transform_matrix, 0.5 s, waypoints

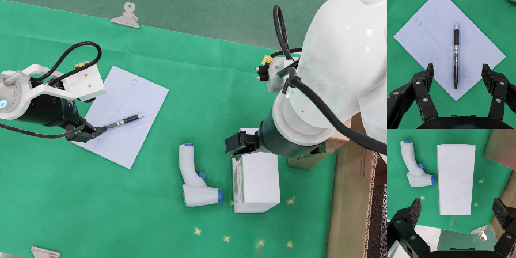R 465 -153 244, 4 1 -100, 22 -98 0, 97. L 512 188 115, 26 -27 -93, -83 -55 -7, 69. Camera 283 -66 895, 29 6 -95, 21 -98 0
right matrix: 0.975 0.218 0.042 0.465 0.218 -0.976 0.013 -0.153 0.043 -0.003 -0.999 0.244; gripper: 0.097
left matrix: 0.487 -0.835 0.256 0.512 -0.792 -0.546 -0.273 0.188 0.368 -0.070 -0.927 0.115; gripper: 0.069

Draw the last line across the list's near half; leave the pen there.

done
